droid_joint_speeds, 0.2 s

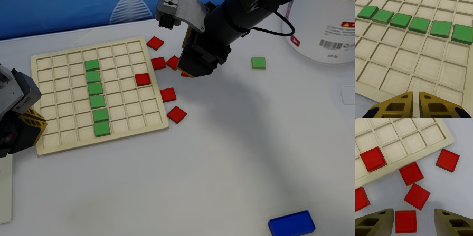R joints 16 112 69 -20 -23 -42, 404 -43 36, 29 49 -82, 89 -46 4, 38. L joints 20 113 59 -37 52 93, 341 218 19, 27 -73 -62, -95 -32 -3, 4. Camera -40 95 546, 53 -15 -84, -27 -96 0

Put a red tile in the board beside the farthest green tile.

[0.02, -0.01, -0.02, 0.02, 0.00, 0.01, 0.59, 0.00, -0.02, -0.03, 0.06, 0.01, -0.04, 0.96]
